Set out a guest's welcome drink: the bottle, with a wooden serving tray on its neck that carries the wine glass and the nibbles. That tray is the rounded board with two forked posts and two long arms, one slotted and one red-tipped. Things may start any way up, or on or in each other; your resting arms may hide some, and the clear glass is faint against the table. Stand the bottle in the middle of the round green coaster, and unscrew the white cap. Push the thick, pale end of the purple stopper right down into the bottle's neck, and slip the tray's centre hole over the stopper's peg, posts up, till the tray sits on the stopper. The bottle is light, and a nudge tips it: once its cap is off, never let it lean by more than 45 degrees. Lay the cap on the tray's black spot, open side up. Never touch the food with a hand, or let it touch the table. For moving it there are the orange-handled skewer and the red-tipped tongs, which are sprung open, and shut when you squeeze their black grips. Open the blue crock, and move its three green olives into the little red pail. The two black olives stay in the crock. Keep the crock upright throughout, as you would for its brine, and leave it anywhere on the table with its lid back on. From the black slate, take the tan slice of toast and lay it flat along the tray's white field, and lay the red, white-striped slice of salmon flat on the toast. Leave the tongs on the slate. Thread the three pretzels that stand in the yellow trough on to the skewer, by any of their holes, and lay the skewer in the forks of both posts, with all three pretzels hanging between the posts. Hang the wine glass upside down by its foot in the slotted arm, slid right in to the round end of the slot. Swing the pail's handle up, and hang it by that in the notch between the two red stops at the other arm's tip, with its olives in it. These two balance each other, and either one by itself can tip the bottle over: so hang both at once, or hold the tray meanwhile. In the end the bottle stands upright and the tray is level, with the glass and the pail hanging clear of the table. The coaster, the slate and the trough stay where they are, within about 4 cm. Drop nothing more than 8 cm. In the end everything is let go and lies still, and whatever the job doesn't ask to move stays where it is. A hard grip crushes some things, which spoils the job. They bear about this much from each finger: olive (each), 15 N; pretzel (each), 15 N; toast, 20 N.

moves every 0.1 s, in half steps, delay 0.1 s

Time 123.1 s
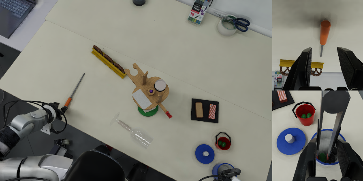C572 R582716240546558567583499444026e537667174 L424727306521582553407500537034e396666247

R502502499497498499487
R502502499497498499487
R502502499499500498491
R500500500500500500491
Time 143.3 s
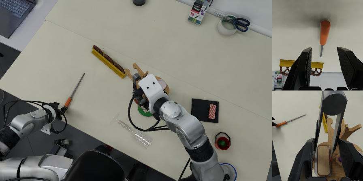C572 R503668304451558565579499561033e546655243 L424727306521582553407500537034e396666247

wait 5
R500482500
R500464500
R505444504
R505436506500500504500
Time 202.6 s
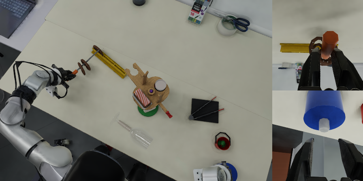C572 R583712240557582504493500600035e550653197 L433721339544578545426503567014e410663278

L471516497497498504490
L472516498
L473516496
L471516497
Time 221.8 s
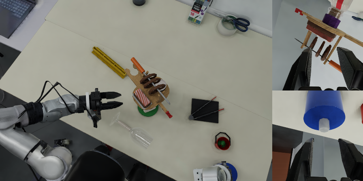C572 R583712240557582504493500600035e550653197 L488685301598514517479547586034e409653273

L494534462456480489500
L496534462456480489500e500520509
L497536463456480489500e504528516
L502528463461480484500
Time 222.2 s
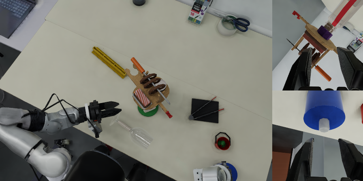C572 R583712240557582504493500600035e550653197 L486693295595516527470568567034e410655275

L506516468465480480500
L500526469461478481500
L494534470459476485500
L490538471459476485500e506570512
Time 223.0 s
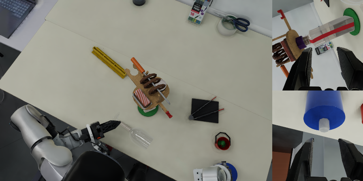C572 R583712240557582504493500600035e550653197 L484710285588518543471594520034e415676281

L490552480461478486500
L491548482464480487500
L495538482470484489500e485538465
L496530484475488490500e485528467
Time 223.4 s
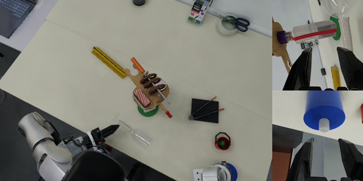C572 R583712240557582504493500600035e550653197 L483718283584522550476597499034e415686279

L499520485481492489500
L502516486484494490500
L501514484485496492500
L501512484485496492500
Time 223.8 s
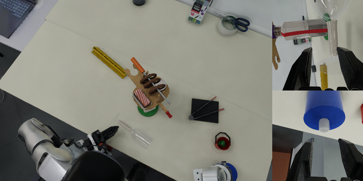C572 R583712240557582504493500600035e550653197 L482724282581524554480597487034e414690274

L498512483486496494500
L500514482484496495500
L498512483486498494500
L501506484488500495500
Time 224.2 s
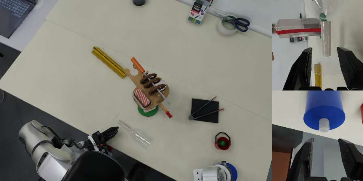C572 R583712240557582504493500600035e550653197 L482727281580525555483597482034e414692273

L499500485491500496500
L499496485492500497500
L501496484492500497500
L501496484492502497500
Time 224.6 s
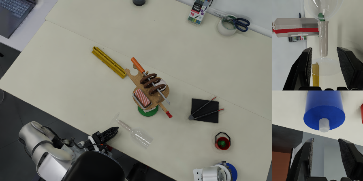C572 R583712240557582504493500600035e550653197 L482728281580525555483597481034e414692272

L501496484492502497500
L500496487494502496500
L500498491
L500498496
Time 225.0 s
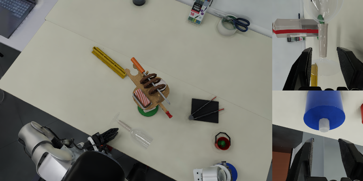C572 R583712240557582504493500600035e550653197 L482728280580526554484596478034e413692272

hold
hold
L516502510
L531508522
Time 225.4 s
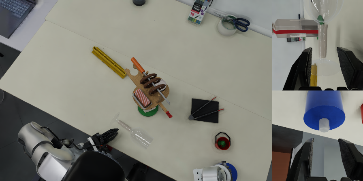C572 R583712240557582504493500600035e550653197 L482728279581525554485596477034e414693272

L541514528
L537520533
L529518526
L521514523
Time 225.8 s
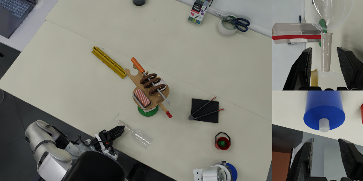C572 R583712240557582504493500600035e550653197 L489729283581524553486596478034e418695274

L512510514
L505504511
L502502508
L501502506
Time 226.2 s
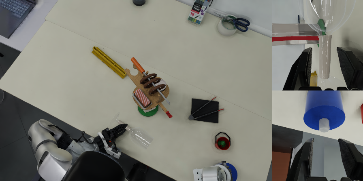C572 R583712240557582504493500600035e550653197 L491730285581525553485596478034e419696275

L501502506501498502467
L501502506501498502467
L501502506501498502480
L500506504500500504486
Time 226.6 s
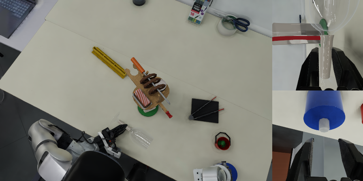C572 R583712240557582504493500600035e550653197 L491729285581524554486597478016e419696275

L499506503498500505486
L499506503499500503486
L499488503
L499472503
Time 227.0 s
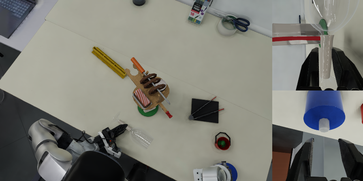C572 R583712240557582504493500600035e550653197 L491729285581525553485596478016e419696275

L498454501
L503442501
L504458500
L504476500
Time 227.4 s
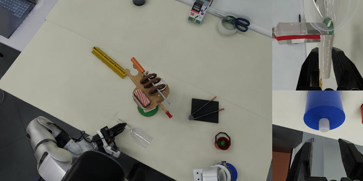C572 R583712240557582504493500600035e550653197 L490725285580527553483596477016e419693277

L504488500
L505490502
L505490502
L505490502
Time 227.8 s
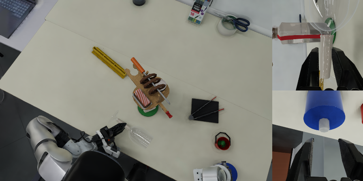C572 R583712240557582504493500600035e550653197 L490723285580527553483596476016e419693277

L504492503
L503496501
hold
hold
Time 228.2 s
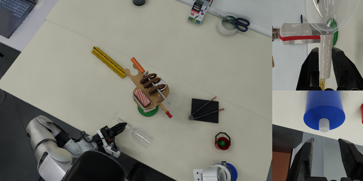C572 R583712240557582504493500600035e550653197 L491722285581526553484596477016e419693277

hold
hold
R500502509505510506538 L495488521508504507490
R502502517508520512538 L491476540518510513490
R504504525514530518525 L486466556525514519490
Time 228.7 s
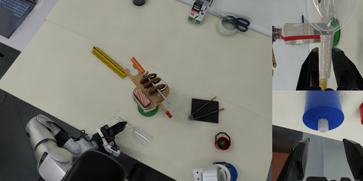C572 R583712241556583504495499600058e550653198 L490720288581525554482597482016e418690278

R506502529517536520506 L486466556524518521490
R505500518514528515500 L489480537515512517490
R505498520514528515500 L489484537516512519490
R505498522515532517500 L485482546522512520490
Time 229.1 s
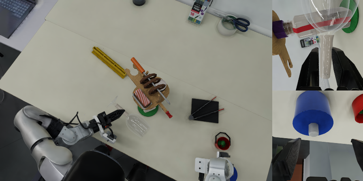C572 R583713244548588501512492599073e552654202 L489713297583525550472596499016e415676282

R506500530519538520500 L479470565532512524490
R508500529522540520500 L481472559533512526490
R510498529522542520500 L484474557533510526490
R508496529523542520500 L482474558536508527490
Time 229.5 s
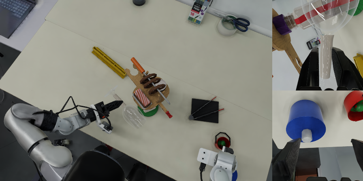C572 R584714248538592500533486593073e554655207 L486708306584527548461590519016e413667281

R509496531523540520500 L485476559536506527490
R508496529525540519500 L485474559538504526490
R508498529525540519500 L487476558538502526490
R508500529525540519500 L488476560540500527490
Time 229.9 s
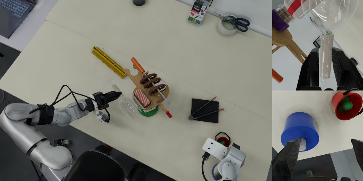C572 R585714253528596504555481581073e555656211 L485704314583529548450577539016e412662280

R508500529525540519500 L491478561540498527490
R509500527525540519500 L492478560540498527490
R509500527525540519500 L499480559540498527490
R507500528525540519500 L503480559540498527490
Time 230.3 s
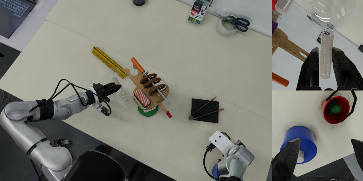C572 R586715256520597510572479566073e555658213 L484702321580531552442561554016e413661280

R507500528528540520500 L506482560540496527490
R507502528528540520500 L507482562540496527490e517512516
R506502526528540520500 L512484563539496527490e521514519
R506502529525538519500 L518480567540498527490
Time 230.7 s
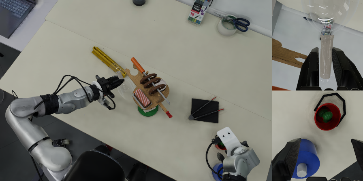C572 R587717260512597520589481542073e556660216 L487701328576533556435534568016e417662284

R506502524524534517500 L522478565539498523490
R505502522522530516500 L515480560532496519490
R504500516518524513500 L509482554526494516490
R501498515513518509500 L504484543519494511490
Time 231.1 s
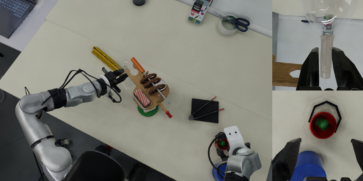C572 R587719263507595529597486522073e556662217 L492701335573533559434511575016e422665287

R501502515516520510500 L498482532513494504490
R502506517518524513500 L495480525508492498490
R502504517518524513500 L496478522507492496490
R501502520518524513500 L495476521504492495490
